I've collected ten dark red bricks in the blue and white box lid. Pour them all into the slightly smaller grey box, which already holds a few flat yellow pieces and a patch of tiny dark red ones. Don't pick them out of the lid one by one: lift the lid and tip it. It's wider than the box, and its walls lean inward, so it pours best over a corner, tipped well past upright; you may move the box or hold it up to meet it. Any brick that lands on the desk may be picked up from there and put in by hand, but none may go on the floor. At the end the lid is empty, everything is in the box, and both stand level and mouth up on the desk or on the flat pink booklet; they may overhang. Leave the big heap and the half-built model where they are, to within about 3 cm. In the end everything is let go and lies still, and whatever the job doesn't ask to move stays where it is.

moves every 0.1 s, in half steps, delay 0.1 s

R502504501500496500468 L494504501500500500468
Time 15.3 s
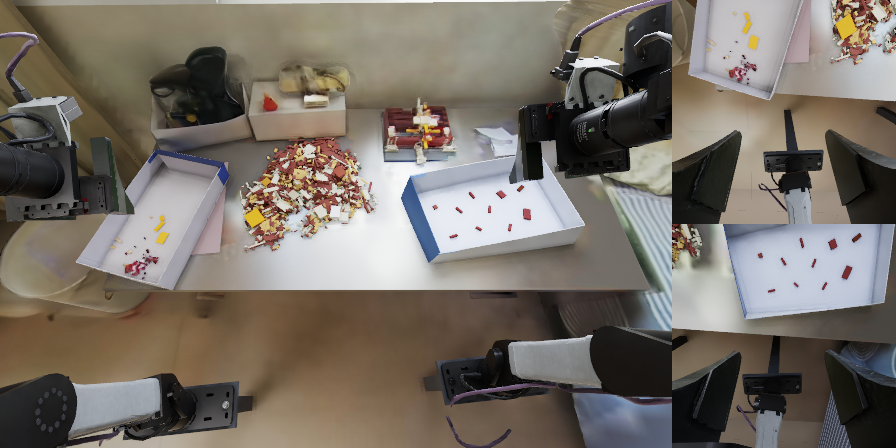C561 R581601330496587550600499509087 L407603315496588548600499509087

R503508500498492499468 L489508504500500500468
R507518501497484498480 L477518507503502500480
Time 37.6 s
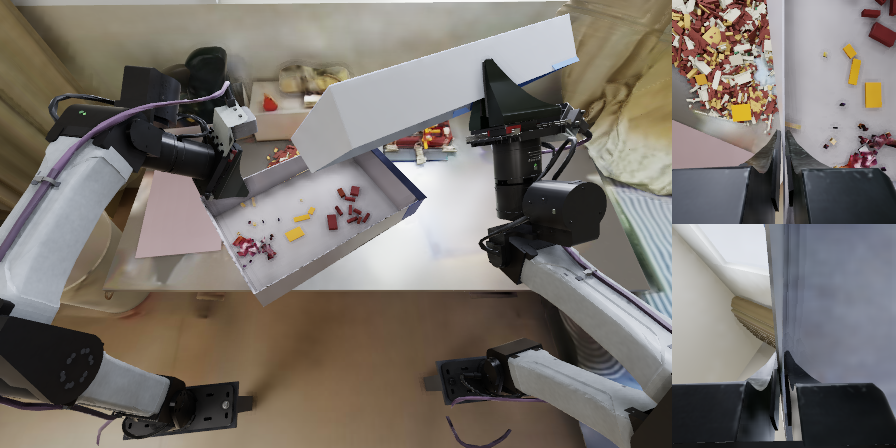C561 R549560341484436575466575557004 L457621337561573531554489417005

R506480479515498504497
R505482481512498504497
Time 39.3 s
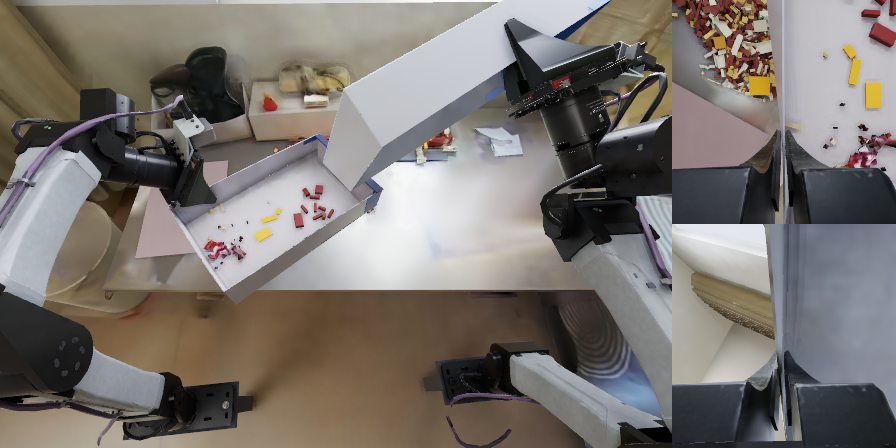C561 R551549343462452579483587545004 L437629338559572536562487423005

R489486504491490463497 L418526484502494501496
R491494505492494471497 L447522480
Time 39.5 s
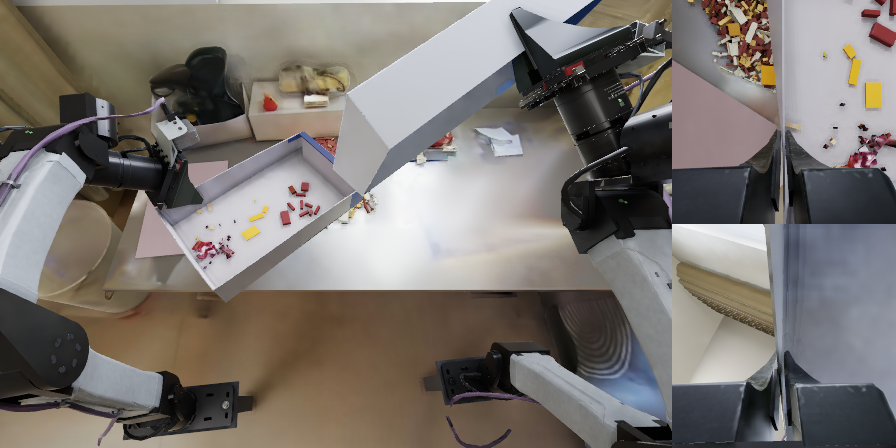C561 R551546343456457579488590543004 L429630339557572539565489425005

R493500505492494471497 L447524480500498500496
R496502502493492467497 L442528480496496499496
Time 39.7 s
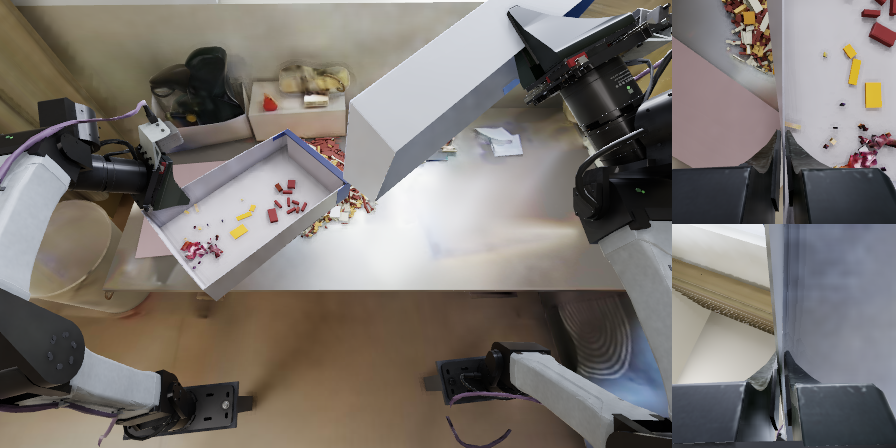C561 R550548345451465580494593537004 L422631339555572543568491427005

R500498503495494465497 L437532480496492499496
R500506503494492462497 L421534480494488498496
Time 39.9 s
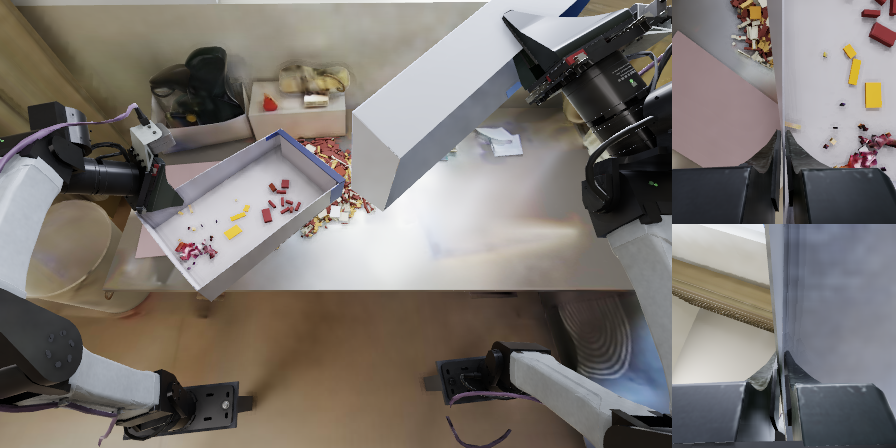C561 R550548346448470580499594534004 L419632339555571544570491429005

R497516500492490458497 L421534480494486498496
R499516502494492462497 L441532481494490498496
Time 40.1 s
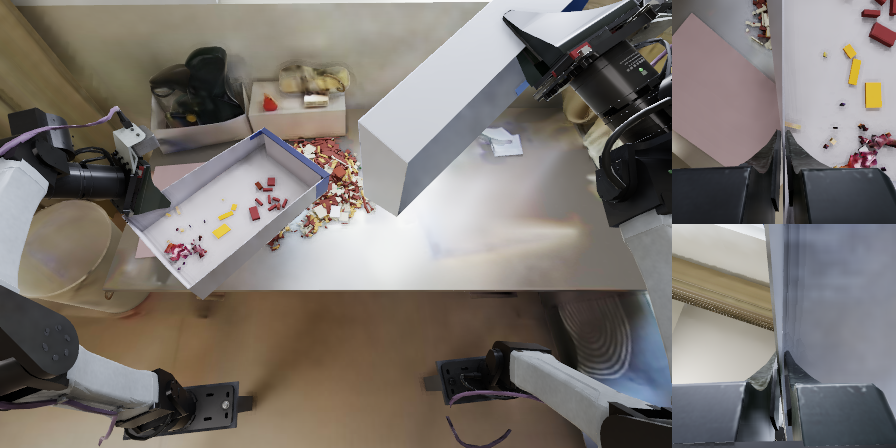C561 R550549346444477580505595531004 L411633339552571547574491433005

R502528501491492457497 L440530483496490499496
R504540501489490453497 L436528485497488498496
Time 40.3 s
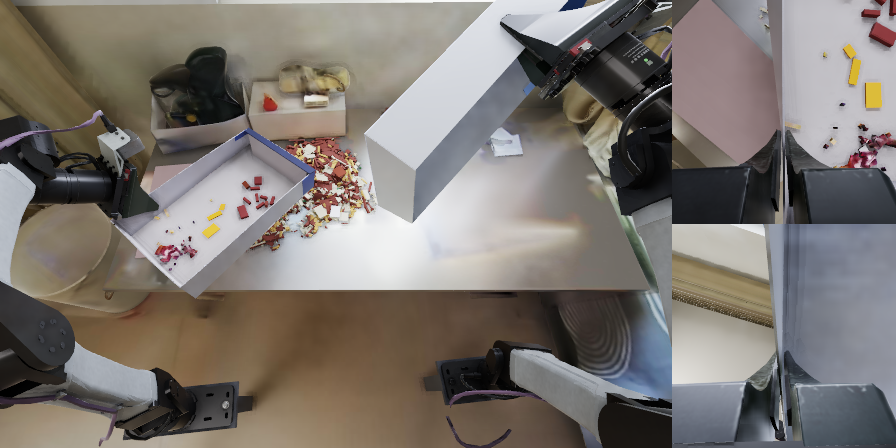C561 R551551347441485579513595528004 L405635338550571549577490437005

R509550502487488449497 L428530484497486498496
R509562502484488446497 L423530487497482498496
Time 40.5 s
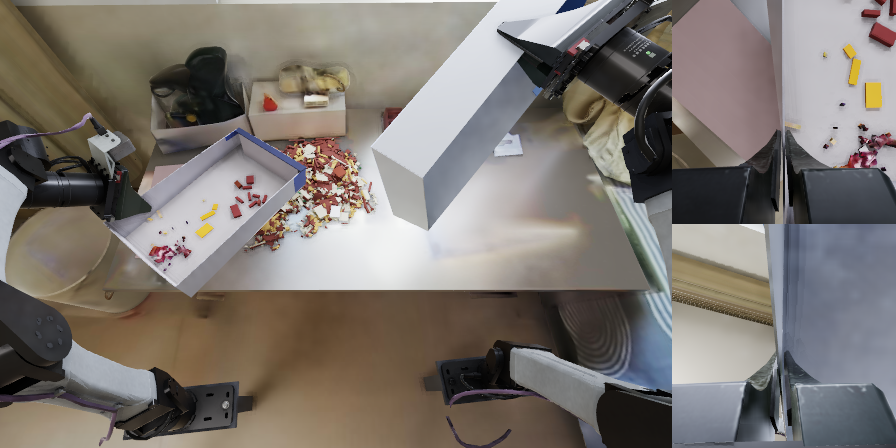C561 R551553348439494579522595524004 L400636338548571551580490441005

R510574500482486445497 L432524489498484499496
R512580497480486445497 L438520491498484499496
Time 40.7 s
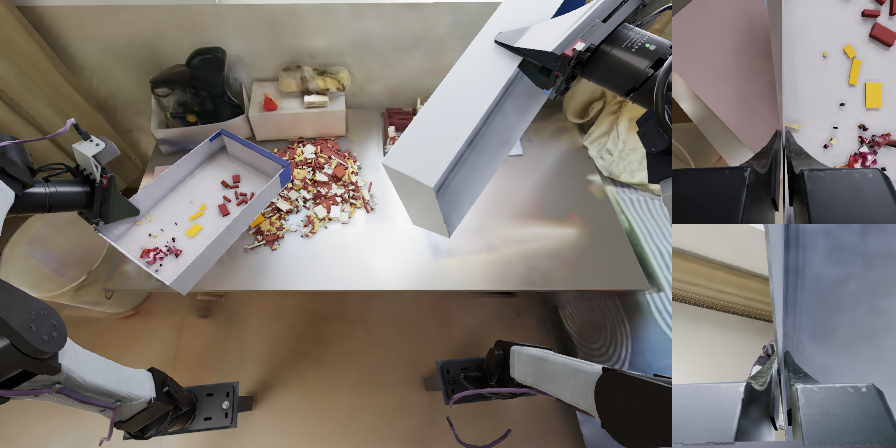C561 R552557349437506577532593519004 L393639337544571554583489446005

R517586495480486445497 L441518491498484499496
R519590492480486445497 L441516494498484499496
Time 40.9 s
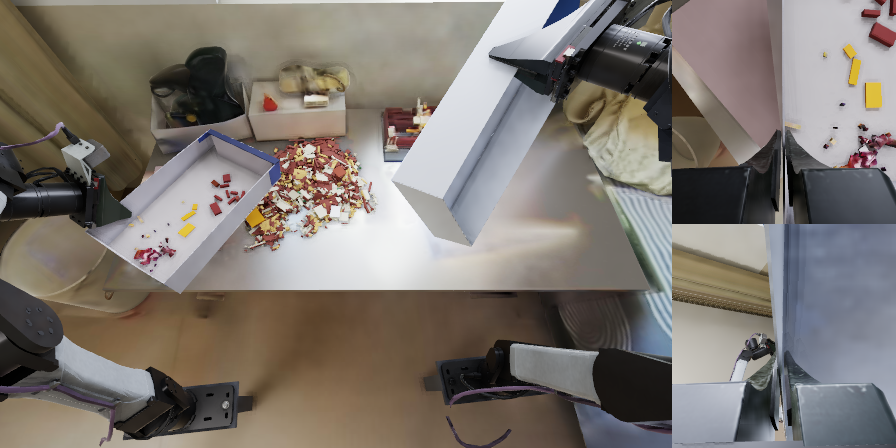C561 R553564350436522574546588513004 L387641337541571557586489451005

R522596492478486444497 L443514495498484499496
R526598493478486444497 L445514495498482499496
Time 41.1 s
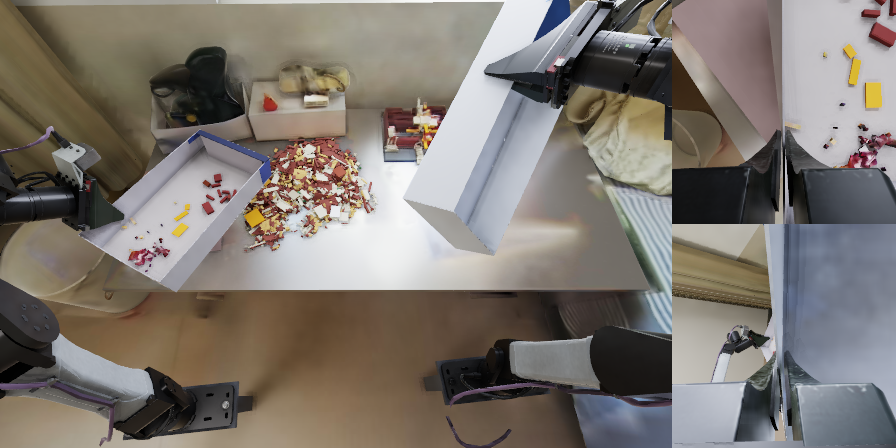C561 R554569350437531571553584510004 L383642337539571558588489453005

R528600494478486444497 L448514494498482499496
R531602494477486446497 L449516493497482498496
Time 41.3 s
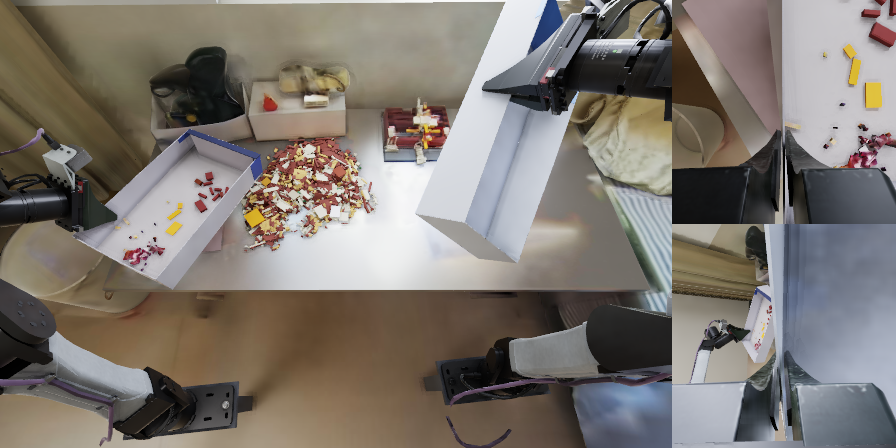C561 R556576351440543567562578506004 L379643337537571560590490457005

R520574491485488458497 L465512493496486499496
R520572491486488460497 L467514494496486499496
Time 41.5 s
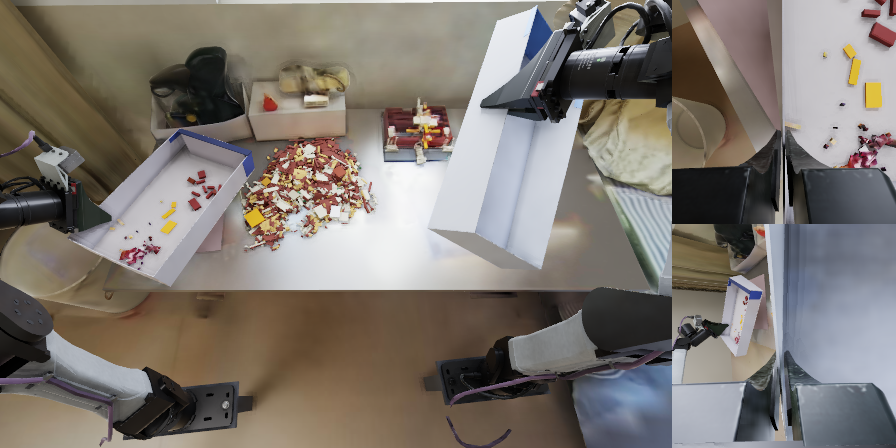C561 R558586351445557561572569501004 L374644337534571562592489462005

R523574493486488460497 L468514492496486499496
R521564496489488466497 L469514491496488499496
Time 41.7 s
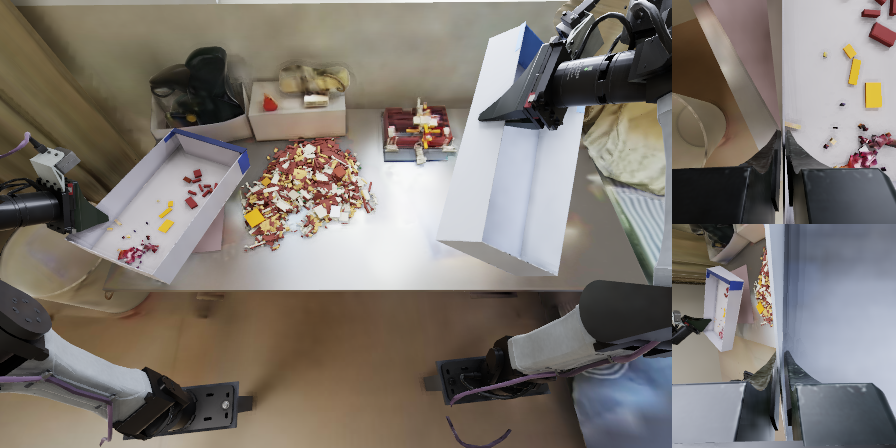C561 R559589350447562558576565500004 L373644337533570563592490463005

R524574502487488464497 L466520491494486501496
R527580501486488463497 L466520491494486501496
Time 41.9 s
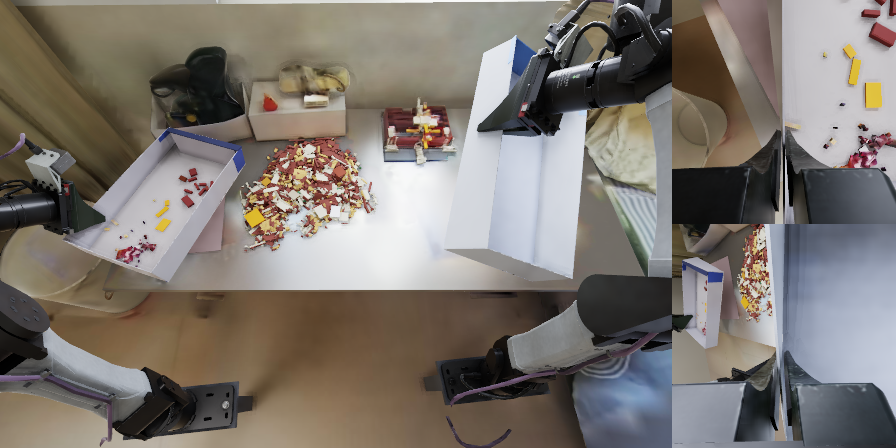C561 R561595350451568554581559499004 L371645337531570564593489466005

R526582500485488465497 L469520491494488501496
R528596500479488465497 L467526487493488499496
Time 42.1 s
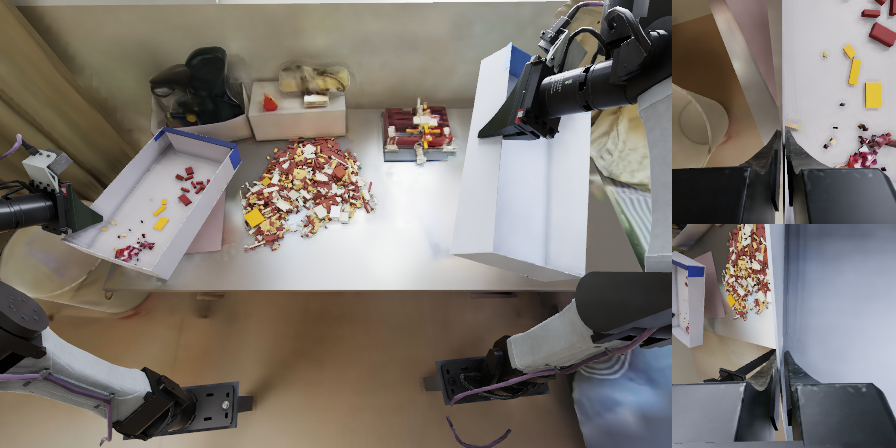C561 R563600350457575551586551499004 L368646338529570566594490468005

R530602501476488466497 L467528487493488499496
R531604499476488466497 L469528488493486499496
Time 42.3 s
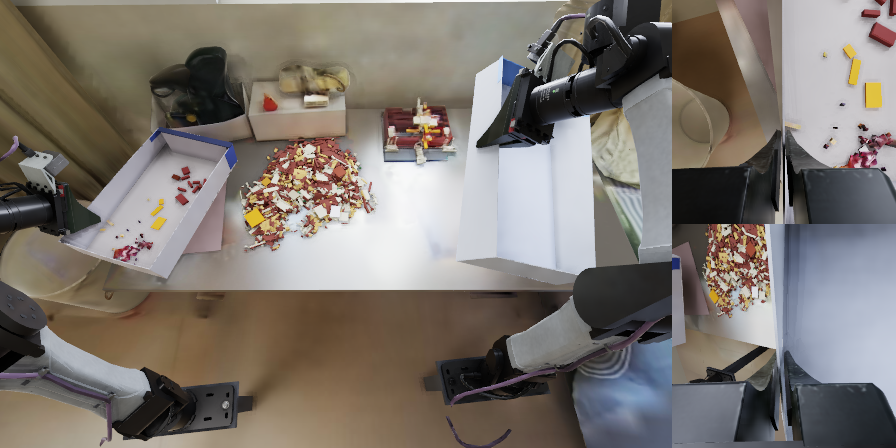C561 R564605350460579547589546498004 L367647338529570566595489470005

R532606498478488467497 L472528488492488501496
R534606496478486467497 L474532487492490501496
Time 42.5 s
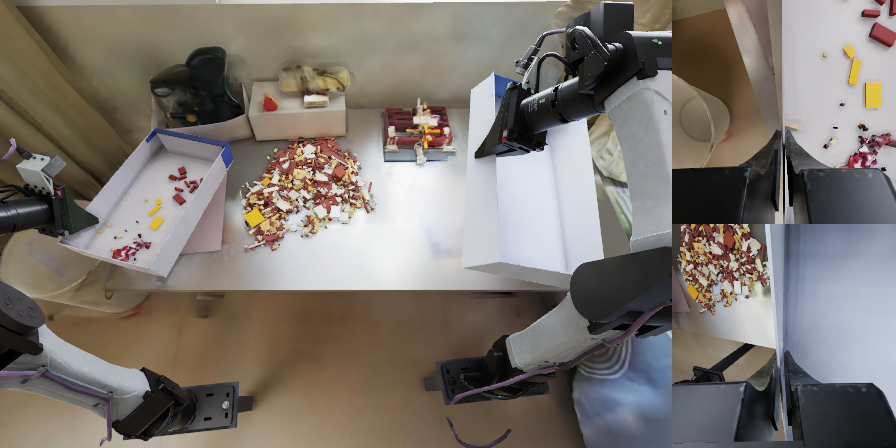C561 R566613350465584541592540496004 L365648338527569567595489472005

R534602502482486468497 L474538484492490501496
R527574508490488474497 L480534484490492500496
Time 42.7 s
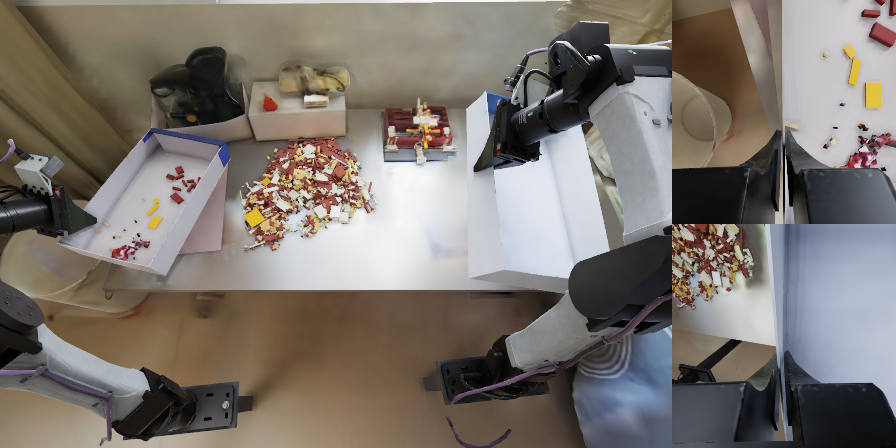C561 R568622348471590533595532496004 L363649338526569567596490474005

R527576511490488477497 L482536481490492500496
R528580510490488477497 L485540480490494500496
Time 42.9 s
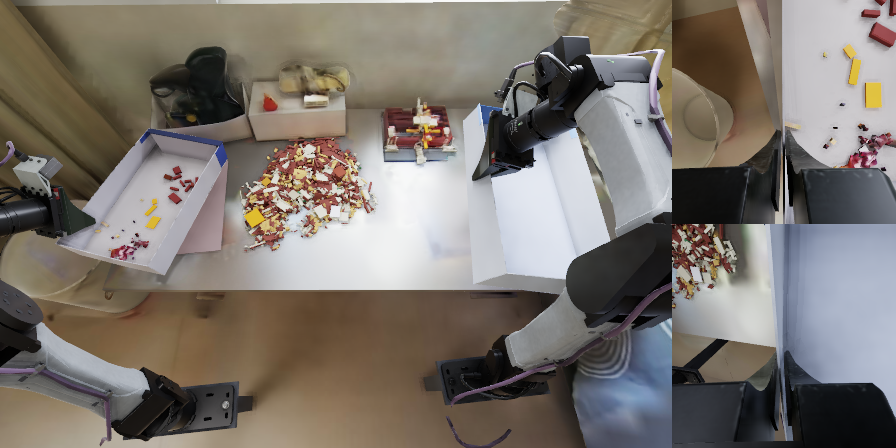C561 R569626348473592530596529496004 L362650338525569568596490475005

R532596508487486474497 L485544480490494500496
R526580506489488478497 L489542478491494498496
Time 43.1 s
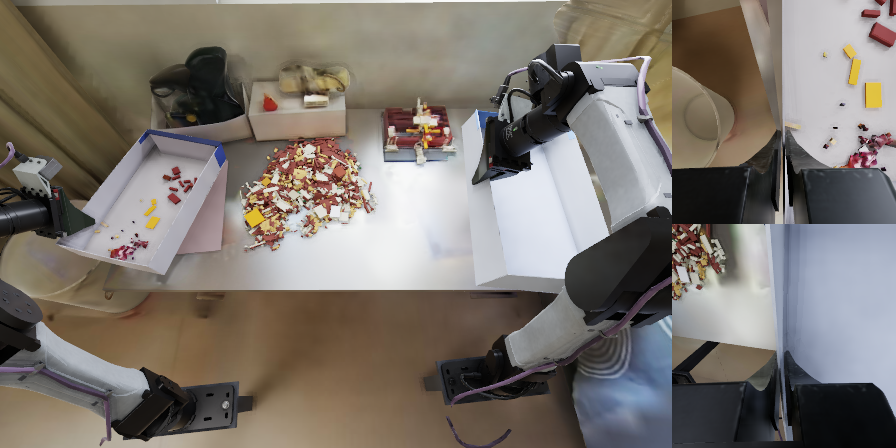C561 R571633348477594526597525497004 L360651339524569568596491475005

R525578507489488478497 L492546478490494497496
R528580507491488480497 L492548478490496497496
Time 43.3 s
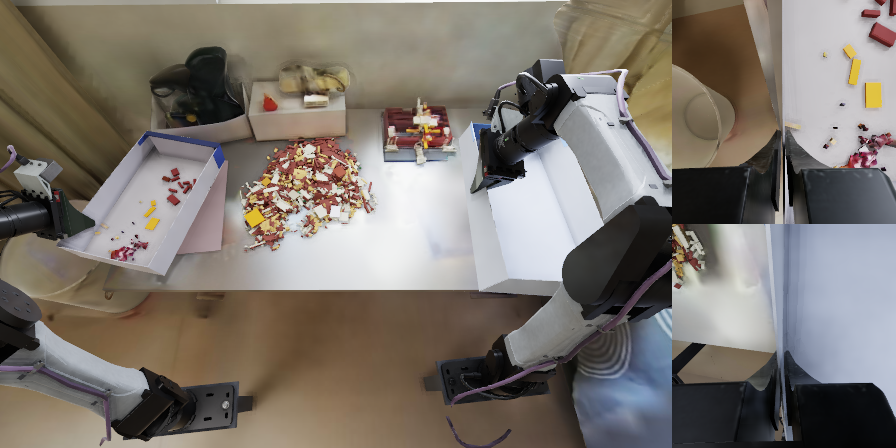C561 R573639349480595523598521498004 L360653338524569568597490476005

R530594504489488478497 L492552481491496498496
R524578502489488481497 L495548481491496498496
